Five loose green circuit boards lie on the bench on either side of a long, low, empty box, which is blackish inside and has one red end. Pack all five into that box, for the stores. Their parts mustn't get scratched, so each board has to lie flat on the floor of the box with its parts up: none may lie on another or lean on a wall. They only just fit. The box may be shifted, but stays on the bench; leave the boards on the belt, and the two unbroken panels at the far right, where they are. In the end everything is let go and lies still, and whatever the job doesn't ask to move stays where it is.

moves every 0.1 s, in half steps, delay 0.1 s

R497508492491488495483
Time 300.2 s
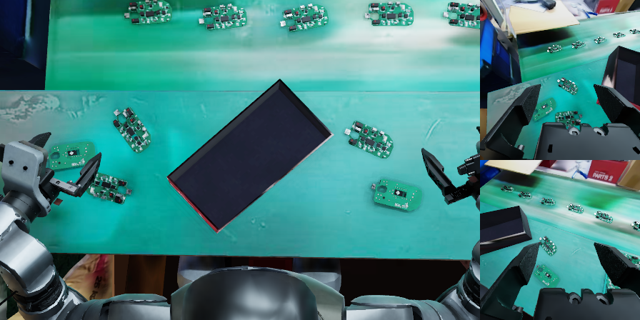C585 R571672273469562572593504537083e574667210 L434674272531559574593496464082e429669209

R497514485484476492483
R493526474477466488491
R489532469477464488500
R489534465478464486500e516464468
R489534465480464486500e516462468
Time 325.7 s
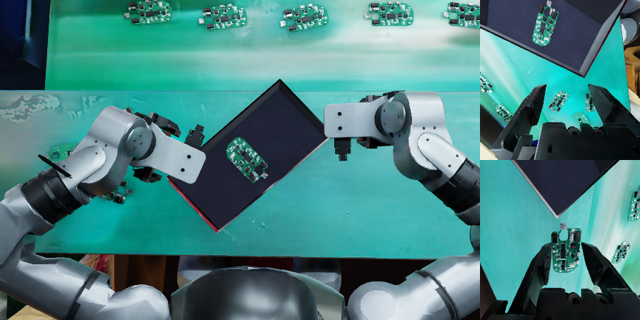C585 R540692281481598508493490599043e575642240 L462688267517598494463501407064e426632237

R471488517507478499490 L424506508500482500500
R471492517509478500490 L422508507500480500500
R473492518509478500490 L419508506500480500500
R470492519509476500490 L419506506501480498500
R468494519509476500490 L418506507499478497500
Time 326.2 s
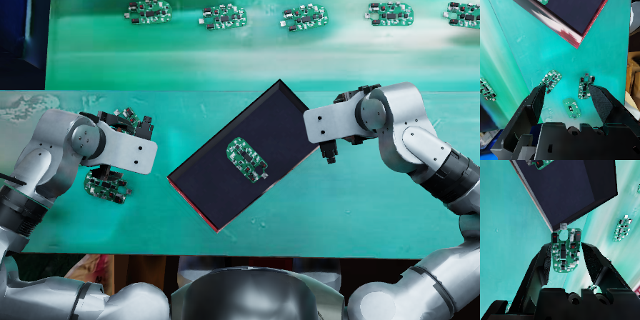C585 R532690283479597509475486596043e572643244 L445689268517598498477502403064e423631228

R468494519509476500490 L419506506499478497500
R470494519509476500490 L419506506499478497500
R469494520508476502490 L417508505499476497500
R470494519508478502490e481492520 L418508503499476497500
R470494519508478502490e481490520 L424516504499478497500
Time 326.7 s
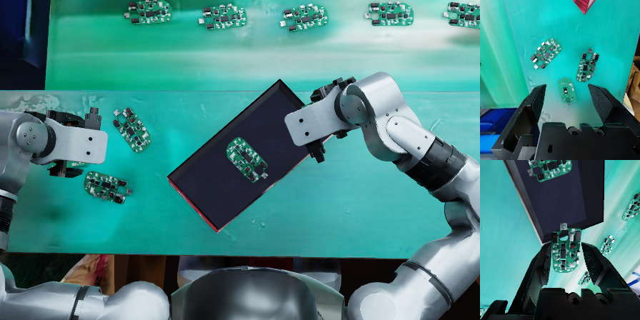C585 R524690286475597509457481588043e568644248 L427691270517599501492502400064e422632227

R471494517506480501490 L434522502499480497500
R474498511504482502490 L444524500500482500500
R480496512504486502490 L451518500500482500500
R487494512504490502490 L464512500501486498500
R489494512506490501490 L476516499501486498500
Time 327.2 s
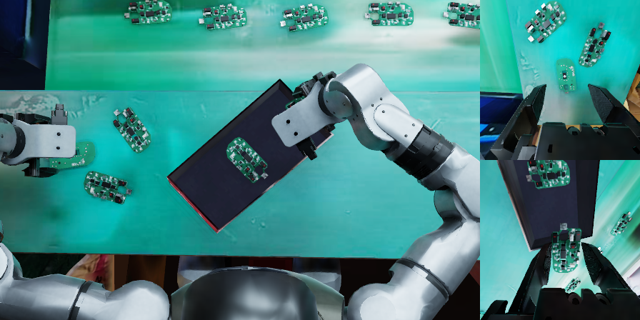C585 R519690287473596507446479581043e565644251 L416696271517599502503501400064e423635230

R491492513506490501490 L486518497501486498500
R491492513505490503490 L490518497500486500500
R492492512505492503490 L490516497500486500500
R493494510504492502490 L490514497500488500500
R493492510504492500490 L493514496499490497500
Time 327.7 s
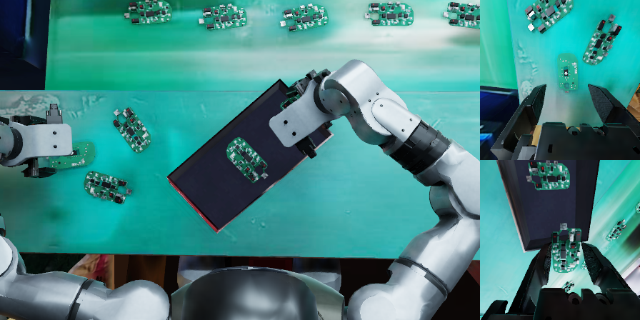C585 R517690288471596506440477577043e564644252 L415699270517598503509501400064e423637231

R495492511504494500490 L492514498500488500500
R495494511504494500490 L490514497500488500500
R495494509 L493508496500490500500
R498492508e498486504 L494504495498494499500
R500492509e501486503 L494500495
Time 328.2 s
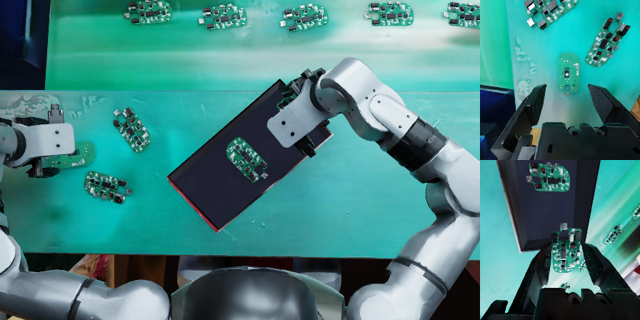C585 R516690288471596506436476573043e563644253 L415702271517598504513502401064e423638231

R501494507 L494500495
R500496504 L494500495
R501494507 L493500496
R501492507 L495500497
R501492507 L496500495
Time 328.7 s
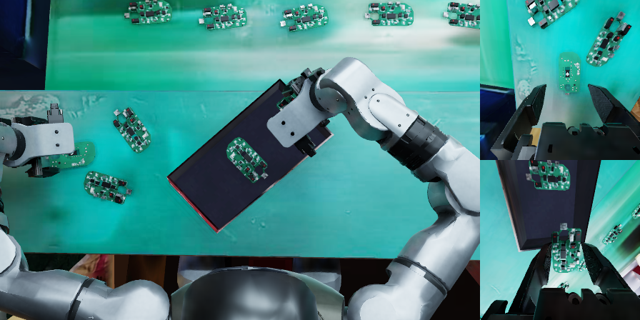C585 R516690288471596506436476573043e563643253 L414702271517598504513502401064e423638231

R501492507 L496500495
R501492507 L496500495
R501492507 L494500495
R501494507 L494500495
R500496504 L494500495
R499496502 L494500495
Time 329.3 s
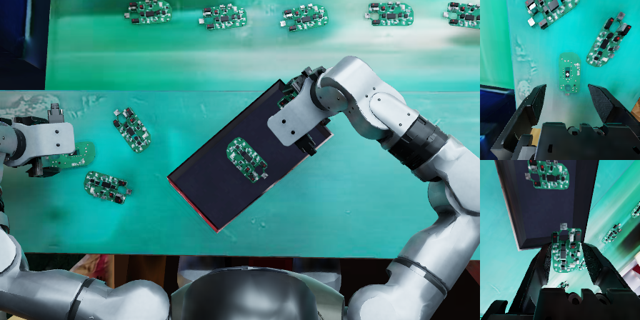C585 R516690289471596506437476574043e563643253 L414702271517598504513502401064e423638231

R499496502 L494500495
R499496502 L494500495
R499496502 L494500495
L494500495
L494500495
L494500495
L494500495
L494500495
L495500497
L495500497
L497500496
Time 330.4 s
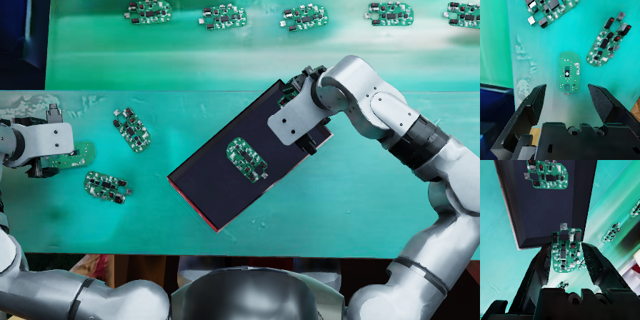C585 R516689289471595507437475574043e563643253 L414702271517598504514502401064e423638231

hold
hold
hold
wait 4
R482502486 L499518493500498500500
R467502472 L498536486498496499500
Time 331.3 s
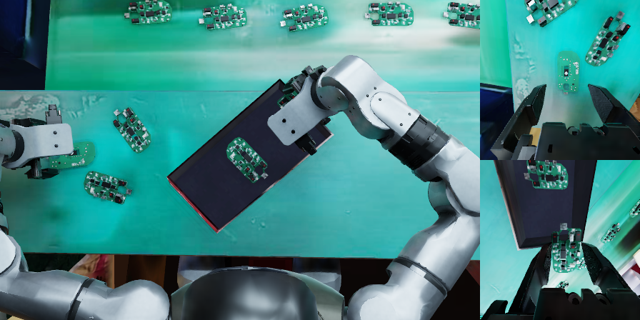C585 R516689289471595507437475574043e562643253 L414703270517598503515501401064e423639231

R450508461 L500542491
R444516456499500497490 L502538501
R455538470 L500528504
R469556486 L498522504
R484572505 L499516502
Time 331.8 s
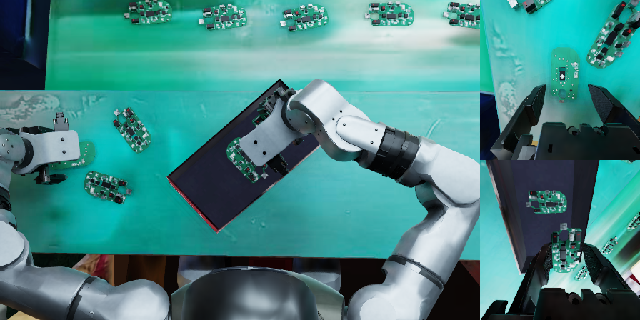C585 R505694281470595506437476574043e559646255 L414710268518598503516500401064e424642232

R493578514 L499512502
R499568515 L501506503500502500491
R502558510 L501504503500502500491
R502544505 L502502501500500500481
R500536500 L502502501500500500485
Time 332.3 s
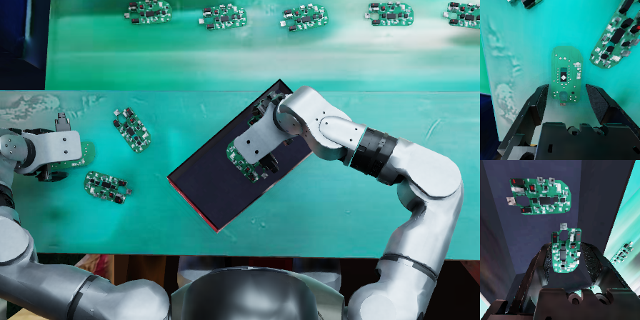C585 R504707284471595507438476575043e555652255 L413712268518598503516500401050e424643233

R501526498 L503502499500502500483
R500520496 L500500500500500500489
R499514497499498497514 L500484500500500500490
R498510495499496497508 L500468500500500500491
R500508496 L502444501502502487491
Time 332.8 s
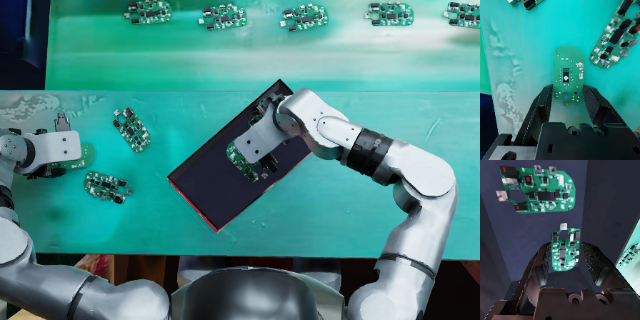C585 R504710284471596507438476575052e555653255 L413710268517598503516500401043e424643233

R500506496 L504430502504504475490
R500490496 L508418506507504468490
R500474496 L509414509510502467490
R498470495 L527418509509504464490
R499476493 L537422510510502463490
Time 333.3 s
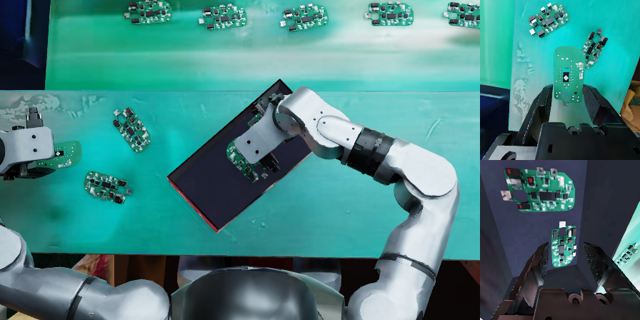C585 R504706284472596507437476574051e555652255 L415694268538592504516498401043e423640232

R499476488486502511500 L556436509509504464490
R499470488474506520500 L568452503506504462490
R499464488467508530500 L580476501501504462490
R500464487466508532500e515512488 L583482504501504462490
R500464487467508535515e516516486 L587486506503504463490
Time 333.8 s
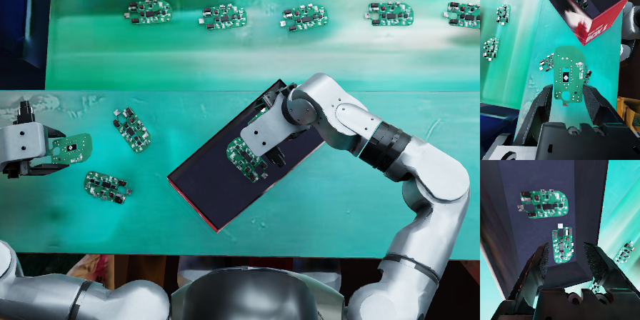C585 R505700282459591493444481580051e558651254 L429684269561579508513499401043e423636229

R499462488468510536515 L586486508506502462490
R501462489470510536508 L587486506506502462490
R503462490472510537500 L588484509506502462490
R501462489472510537500 L588484509505502464490
R501460489474512538500 L586484508505502464490
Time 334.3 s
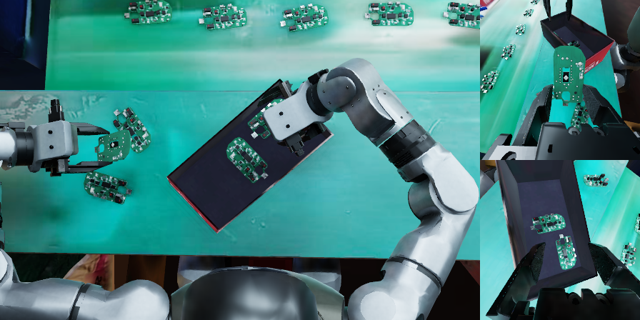C585 R505692280436574479456486589065e561654251 L448681270580560509512498401043e422636228

R504462488476512539500 L587484506506502462490
R505462489476512539500 L588484507506502462490
R504462488477512540500 L588482507506504462490
R505460489479514541500 L588482507506504462490
R505460489481514542500 L587482506506504462490
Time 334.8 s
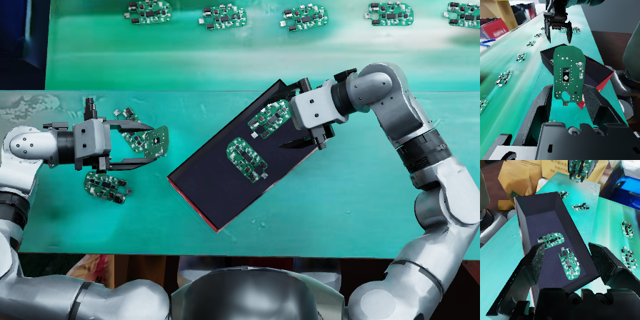C585 R506684278416548477469492595065e565657246 L466679271593537509511497401043e423639230

R505460489481514542500 L587480506507502463490
R505458489483514543500 L586478508507502463490
R506460488484514544500 L584476507508502462490
R506458488486514545500 L584476507508502462490
R505460489488514541500e514510473 L580476507507502465490
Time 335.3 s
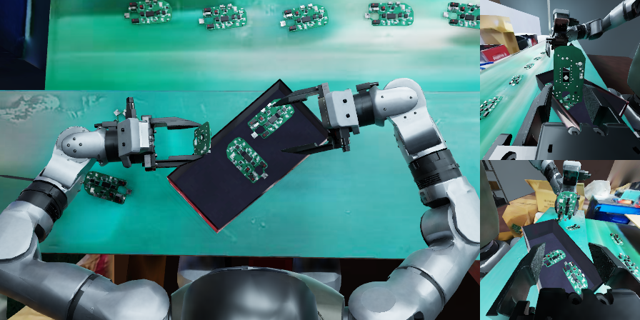C585 R508676276403517484483498599065e568661240 L485677272599510508509497400043e425647234

R504470493493510528500e511504483 L555480506506502476490
R502478492494508524500 L546482503506502479490e515536510
R501484489493506523500 L541484503506502480490e516536508
R502482492495506522500 L543482504507502481490
R499484493494506520500 L537484503507502486490
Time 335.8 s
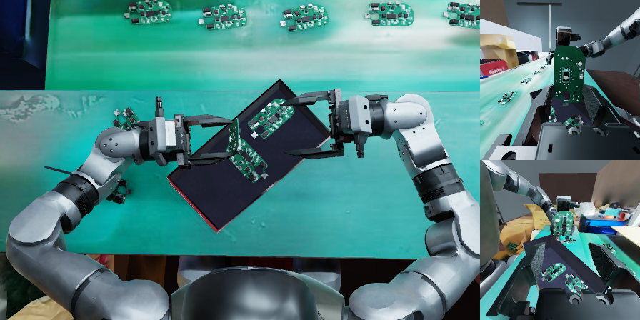C585 R509670276400498491491499600065e569663236 L496675273599494509508496400043e429655238

R499488493496504516500 L529486501506502488490
R499492493496504516500 L523488498506502488490
R499492493496504516500 L521488499506502488490
R499494493496504516500 L521488499505502487490
R499494493497504514500 L519486498505502487490
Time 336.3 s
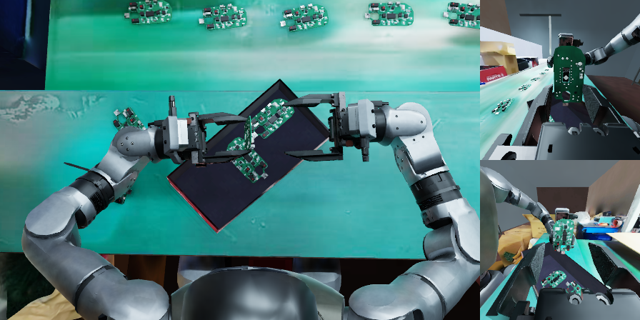C585 R510668275401488496495501600065e569665234 L500675274599486508508496400043e432659239

R498494495497504514500 L519486498505504485490
R499494493495504513500 L519486498505504485490
R498496495496504512500 L513486500506502488490
R498500495496502507500 L507486499504500493490
R496500494 L505488498505502496490
